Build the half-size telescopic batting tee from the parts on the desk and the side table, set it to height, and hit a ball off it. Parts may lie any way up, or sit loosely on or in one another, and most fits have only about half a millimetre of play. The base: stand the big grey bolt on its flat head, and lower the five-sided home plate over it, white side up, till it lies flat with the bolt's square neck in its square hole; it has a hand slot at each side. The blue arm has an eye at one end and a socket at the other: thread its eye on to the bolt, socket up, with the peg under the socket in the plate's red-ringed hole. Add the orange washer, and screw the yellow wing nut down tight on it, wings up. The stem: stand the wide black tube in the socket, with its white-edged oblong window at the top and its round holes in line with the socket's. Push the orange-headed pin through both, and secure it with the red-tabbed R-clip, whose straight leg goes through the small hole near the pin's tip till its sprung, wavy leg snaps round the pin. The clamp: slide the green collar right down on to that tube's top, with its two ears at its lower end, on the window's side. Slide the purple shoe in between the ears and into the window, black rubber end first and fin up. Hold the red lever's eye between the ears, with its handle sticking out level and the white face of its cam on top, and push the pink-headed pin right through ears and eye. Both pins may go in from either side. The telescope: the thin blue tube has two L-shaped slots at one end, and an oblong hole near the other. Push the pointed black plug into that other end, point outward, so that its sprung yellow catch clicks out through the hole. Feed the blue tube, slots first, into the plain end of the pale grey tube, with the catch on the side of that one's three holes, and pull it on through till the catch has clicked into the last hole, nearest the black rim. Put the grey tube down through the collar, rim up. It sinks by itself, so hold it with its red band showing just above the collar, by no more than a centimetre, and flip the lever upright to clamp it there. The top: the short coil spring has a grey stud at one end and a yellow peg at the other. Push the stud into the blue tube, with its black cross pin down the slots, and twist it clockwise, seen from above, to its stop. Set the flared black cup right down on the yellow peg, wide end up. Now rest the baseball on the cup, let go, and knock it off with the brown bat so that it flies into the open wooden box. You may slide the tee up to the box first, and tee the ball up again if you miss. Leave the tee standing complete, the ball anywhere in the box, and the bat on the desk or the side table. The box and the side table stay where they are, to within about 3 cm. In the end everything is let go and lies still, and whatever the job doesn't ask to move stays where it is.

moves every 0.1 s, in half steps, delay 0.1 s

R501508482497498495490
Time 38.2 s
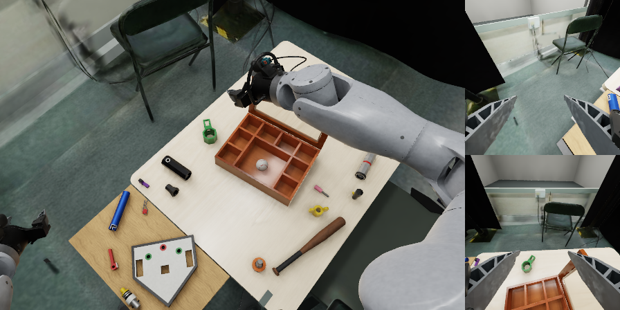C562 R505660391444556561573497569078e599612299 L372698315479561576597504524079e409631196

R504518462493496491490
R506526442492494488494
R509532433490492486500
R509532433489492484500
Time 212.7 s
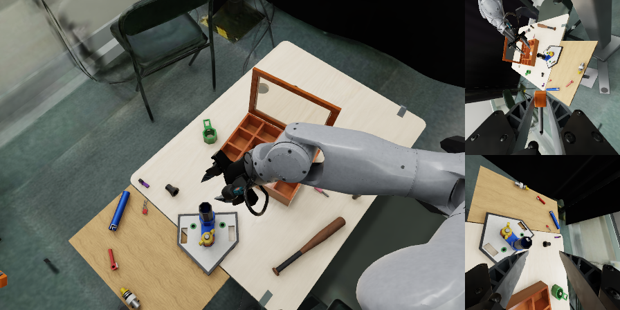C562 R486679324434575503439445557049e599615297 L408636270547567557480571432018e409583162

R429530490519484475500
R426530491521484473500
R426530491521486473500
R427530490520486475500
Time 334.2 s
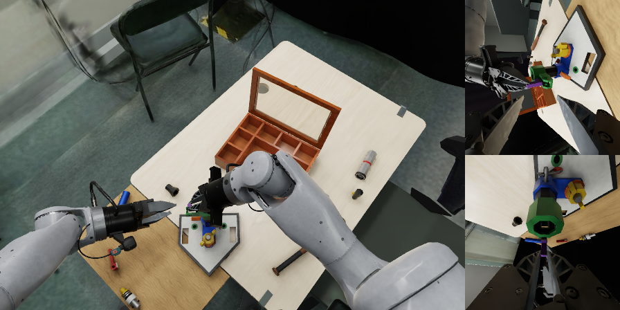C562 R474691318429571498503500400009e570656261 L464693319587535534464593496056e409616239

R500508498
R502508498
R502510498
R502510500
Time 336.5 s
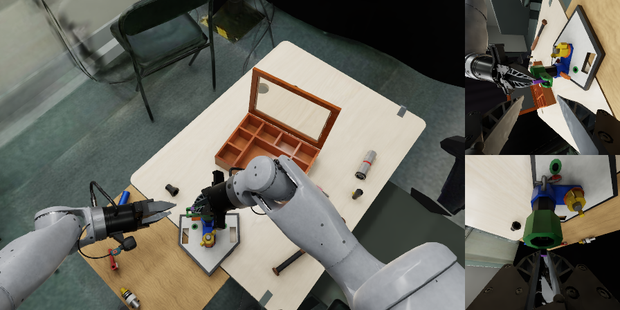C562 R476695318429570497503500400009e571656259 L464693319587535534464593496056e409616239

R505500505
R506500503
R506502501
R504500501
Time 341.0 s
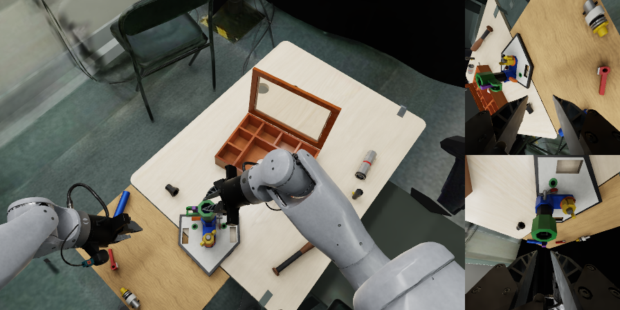C562 R483689318429571498503500400021e576655257 L439702305546587519418550471041e399598231

L454512474486498534500
L456510474486498534500
L461510477487498530500
L474508483491500519500
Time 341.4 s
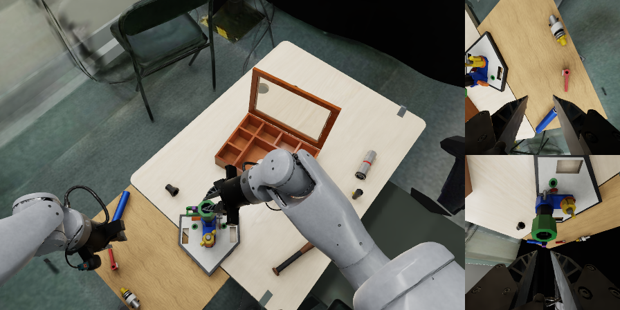C562 R483689318429571498503500400021e576655257 L429704299523597510410525465041e399593233

L478506488493500515500
L476506488493498517500
L482506489493498515500
L488504490496500511500
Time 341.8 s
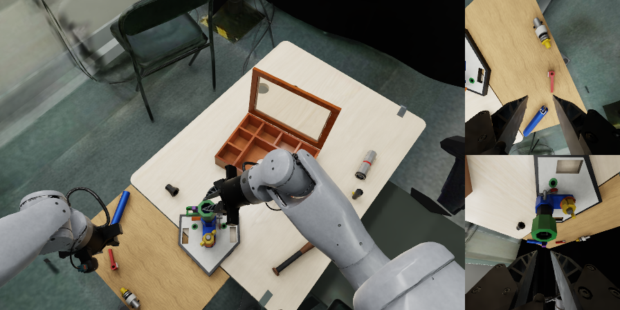C562 R483689318429571498503500400021e576655257 L424706297511599504408512463041e400592235

L487504492496500510500
L487504492496500510500
L487504494496500510500
L487504494497500508500
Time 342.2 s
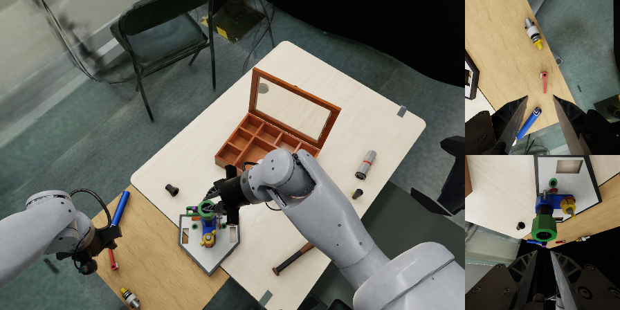C562 R483689318429571498503500400021e576655257 L421706295504600501407504463041e401592236

L491502494497498506500
L494502497
hold
hold
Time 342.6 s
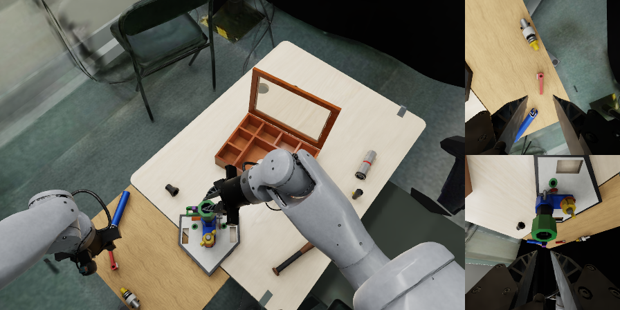C562 R483689318429571498503500400021e576654258 L420707294501600499407500462041e401592237

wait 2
R504482501503496496500
R506464501503494494500
R517464509510484488500
R526476513516476480500
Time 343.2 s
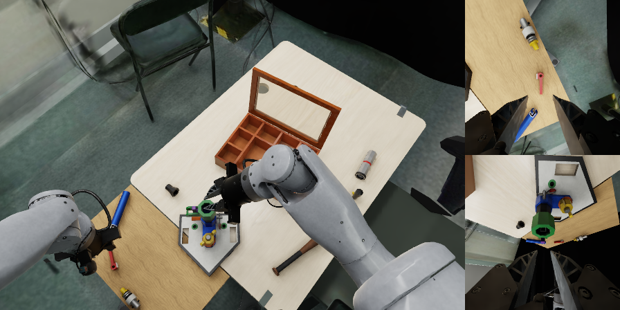C562 R485685318432573496507501400021e578653261 L419707294500600499407500462041e401592237

R531488518518474477500e549458583
R531492518518472477500e551450584
R539500519521472473500
R537500519521472473500
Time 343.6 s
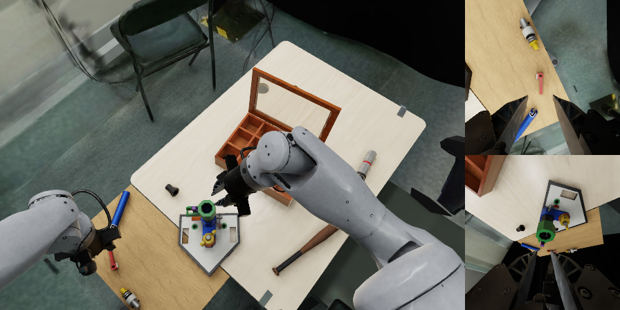C562 R491683320445583493526509404021e585646275 L419707294500600499407500462041e401592237

R534498516519472475500e529444570
R531496518518472477500e527438569
R539498521519472475500
R535498518519472475500
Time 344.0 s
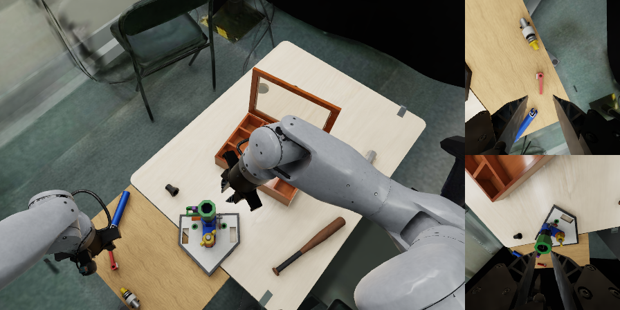C562 R498684322462592494547514413021e590636288 L419707294500600500407500462041e401592237

R531496518518472477500e510448548
R530496515518472479500e510444548
R533494520518470479500
R530494517518468481500
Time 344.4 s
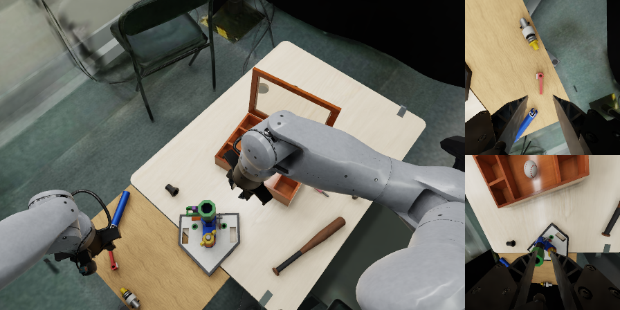C562 R505684324478598498566514426021e591628296 L419707294500600499407500462041e401592237

R524496514515468484500
R525498510515466484500e505456527
R525498510515466484500e509452528
R528492517515466484500
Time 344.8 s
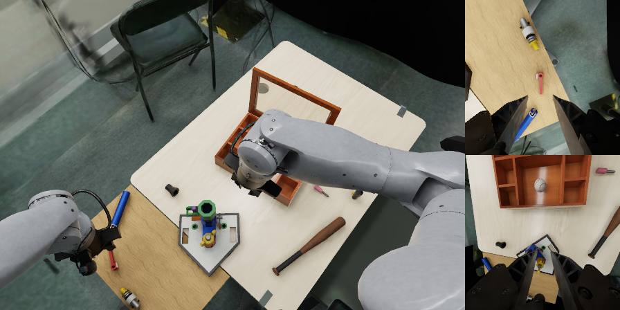C562 R510684326490599504583511446021e592622300 L419707294500600499407500462041e401592237

R522494514512464488500
R521498510512464490500
R521498508510464490500e512464512
R519498507508464491500e512460512
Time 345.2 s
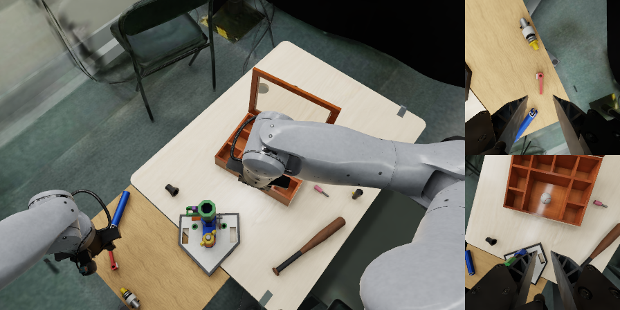C562 R515684328497599511595507470021e593617302 L419707294500600499407500462041e401592237

R518494513510462491500
R516496511509462493500
R513498506507462495500
R515498507505462495500
